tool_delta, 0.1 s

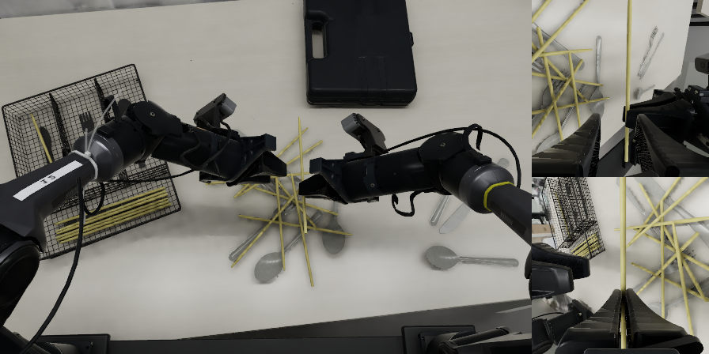R 80 711 261, -75 66 7, 66 75 -2, 4. L 20 691 282, 78 63 0, 63 -78 0, 31. Camera 849, 2 93 37, 100 -2 0

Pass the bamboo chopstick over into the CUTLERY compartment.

R487494512504500497496 L503500522499501499501
